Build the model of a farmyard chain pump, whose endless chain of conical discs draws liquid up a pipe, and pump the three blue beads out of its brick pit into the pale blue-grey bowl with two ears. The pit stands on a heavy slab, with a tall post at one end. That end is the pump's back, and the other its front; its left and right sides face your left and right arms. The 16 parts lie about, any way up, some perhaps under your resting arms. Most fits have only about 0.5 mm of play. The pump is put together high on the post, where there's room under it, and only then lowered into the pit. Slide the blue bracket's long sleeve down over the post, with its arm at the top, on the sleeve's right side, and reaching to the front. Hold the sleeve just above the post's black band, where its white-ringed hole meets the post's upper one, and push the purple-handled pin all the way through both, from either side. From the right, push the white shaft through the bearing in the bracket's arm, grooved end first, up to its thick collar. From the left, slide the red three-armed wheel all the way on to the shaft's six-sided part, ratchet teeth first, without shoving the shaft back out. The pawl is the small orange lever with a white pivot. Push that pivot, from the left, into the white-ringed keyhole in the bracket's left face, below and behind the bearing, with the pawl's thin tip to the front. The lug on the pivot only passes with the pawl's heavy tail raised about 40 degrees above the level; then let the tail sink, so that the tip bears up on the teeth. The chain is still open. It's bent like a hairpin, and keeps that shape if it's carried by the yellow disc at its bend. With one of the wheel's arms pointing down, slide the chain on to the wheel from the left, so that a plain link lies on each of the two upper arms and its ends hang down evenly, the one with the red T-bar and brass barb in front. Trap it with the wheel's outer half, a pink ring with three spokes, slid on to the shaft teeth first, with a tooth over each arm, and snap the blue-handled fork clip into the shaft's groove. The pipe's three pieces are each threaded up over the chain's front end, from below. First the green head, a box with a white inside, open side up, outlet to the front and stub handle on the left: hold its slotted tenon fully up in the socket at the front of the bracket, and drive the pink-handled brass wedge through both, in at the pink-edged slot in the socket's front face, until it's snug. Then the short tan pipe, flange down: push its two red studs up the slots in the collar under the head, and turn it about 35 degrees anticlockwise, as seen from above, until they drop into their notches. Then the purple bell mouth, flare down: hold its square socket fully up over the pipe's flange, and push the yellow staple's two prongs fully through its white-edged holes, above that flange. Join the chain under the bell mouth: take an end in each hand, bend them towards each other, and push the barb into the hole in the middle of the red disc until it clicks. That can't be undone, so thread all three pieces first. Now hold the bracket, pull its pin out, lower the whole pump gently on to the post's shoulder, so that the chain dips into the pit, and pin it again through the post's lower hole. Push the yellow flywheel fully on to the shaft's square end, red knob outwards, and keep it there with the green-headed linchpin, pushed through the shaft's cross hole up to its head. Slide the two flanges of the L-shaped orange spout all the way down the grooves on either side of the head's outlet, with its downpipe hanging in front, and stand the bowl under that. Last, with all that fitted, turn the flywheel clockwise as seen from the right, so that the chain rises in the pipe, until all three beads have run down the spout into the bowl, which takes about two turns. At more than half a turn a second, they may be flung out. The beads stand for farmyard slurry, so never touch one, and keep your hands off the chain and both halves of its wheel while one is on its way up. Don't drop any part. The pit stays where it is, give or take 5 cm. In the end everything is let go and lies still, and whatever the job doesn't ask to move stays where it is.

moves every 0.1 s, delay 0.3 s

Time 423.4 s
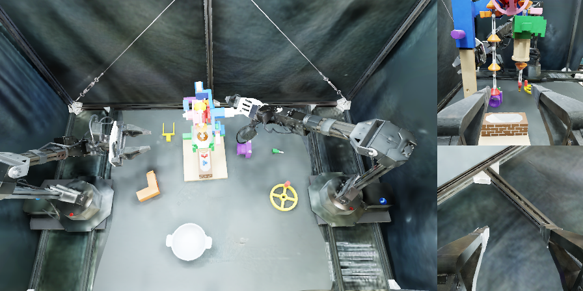C565 R514719401443557559425434491060 L446703347598482505504495400048

R499498500
hold
R506500503497506503500
R512504507493513504500
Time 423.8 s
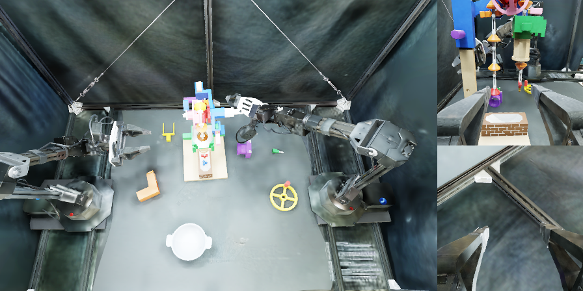C565 R515719402444558559425434493060 L446703347598482505504495400048

R517506508490517505500
R519509506488519505500
R519510504487518506500
R519511502487518505500
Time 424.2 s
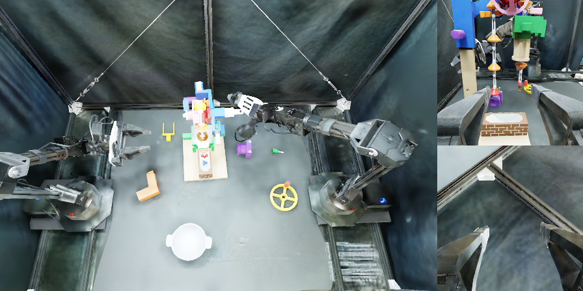C565 R517720403447559561427431504060 L446703347598482505504495400048

R519512499487518505500
R518512498486518505500
R518514494485518504500
R516515492485517504500
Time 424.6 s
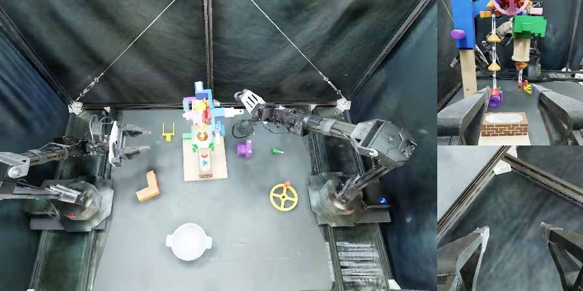C565 R524724405458566563435430530060 L446703347598482505504495400048

R516515489484516504500
R514515486484516504500
R513515484483516504500
R512515482483516504500
